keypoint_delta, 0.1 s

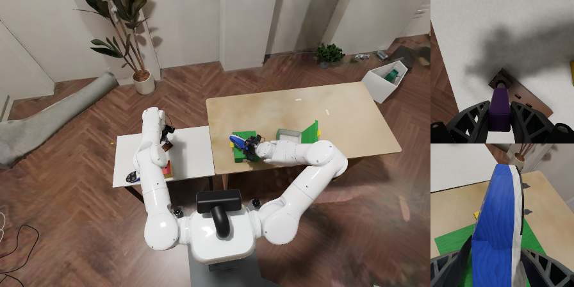R 143 1177 632, -39 73 55, 43 -39 82, 54. L -335 1212 699, 0 100 8, -10 8 -99, 20. Camera 1316, -2 88 48, 100 2 0

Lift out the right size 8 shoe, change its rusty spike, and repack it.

R524489508529494527501531459 L500500500503499520499502480
